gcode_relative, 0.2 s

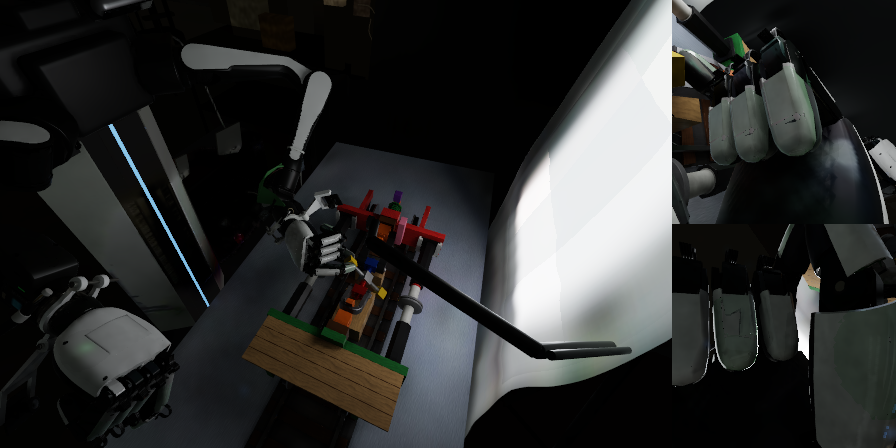R 355 -358 231, 20 0 -98, -97 -11 -20, 0, tips 39 81 64, 39 57 67, 23 74 8, 39 72 -5, 53 72 -17. L 454 55 124, 72 6 -69, 47 -78 42, 18, tips 30 -95 71, 31 -50 72, 20 -74 9, 32 -73 -5, 47 -73 -20. Camera 619 -317 679, -32 60 -73, 88 47 0

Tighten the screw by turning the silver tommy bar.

T2 G91 G1 X2.6 Y-3.5 Z4.7 A-2.1 B5.4 C5.5 S0.0
